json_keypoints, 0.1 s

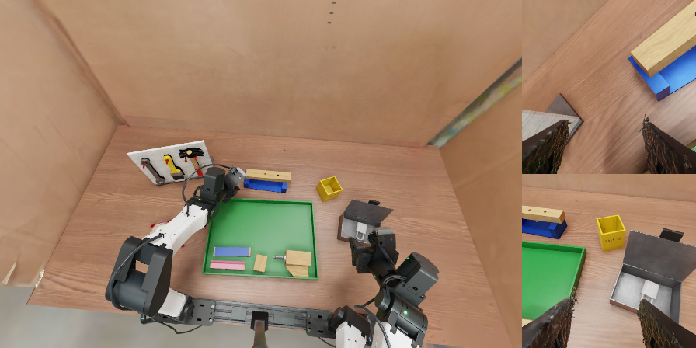R 235 -286 205, 80 14 -58, 17 -99 0, 52. L 450 165 113, 76 -9 -64, -48 -74 -46, 64. Camera 62 10 881, 48 3 -87, 8 -100 1
{"right": {"points": [138.1, -302.4, 274.8, 228.7, -250.6, 205.4, 240.6, -321.7, 205.3]}, "left": {"points": [358.9, 176.6, 189.8, 430.0, 134.2, 93.4, 470.4, 196.6, 132.1]}}

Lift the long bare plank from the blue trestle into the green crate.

{"right": {"points": [138.2, -302.4, 274.6, 228.6, -250.3, 205.1, 240.8, -322.1, 205.1]}, "left": {"points": [384.5, 150.0, 206.0, 434.4, 104.2, 97.4, 494.0, 155.2, 139.9]}}
